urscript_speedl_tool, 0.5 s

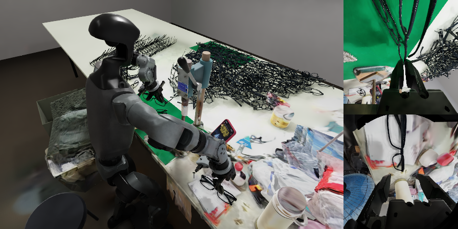R 180 586 332, 34 93 -11, 69 -17 70, 59. L -49 565 767, 38 91 16, 42 -32 85, 4. Camera 665, 0 65 76, 100 0 0

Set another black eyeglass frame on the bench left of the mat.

speedl(in_tool([0.000, 0.000, 0.000, 0.00, 0.00, 0.00]), a=5) # right
rq_move(69) # right
speedl(in_tool([-0.002, 0.010, -0.026, 0.00, 0.00, 0.00]), a=5) # left
rq_move(255) # left
